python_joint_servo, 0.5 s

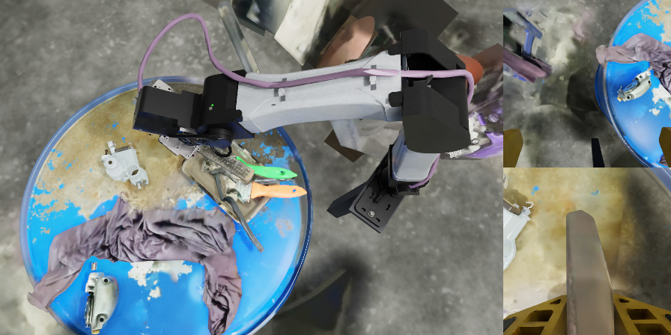R joints 32 108 80 -39 13 28, 390 -107 95, 44 2 -90, 3 -100 0, 25. L joints 13 77 97 -82 7 10, 278 354 308, 48 -2 -88, 1 -100 2, 94. Camera 164 10 742, 12 -22 -97, -79 -61 4
right.servo_j([0.561, 1.885, 1.404, -0.687, 0.226, 0.483])
right.gripper.move(0.025)
left.servo_j([0.226, 1.344, 1.700, -1.439, 0.122, 0.182])
left.gripper.move(0.094)

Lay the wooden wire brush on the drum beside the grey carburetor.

right.servo_j([0.562, 1.888, 1.403, -0.693, 0.235, 0.490])
right.gripper.move(0.000)
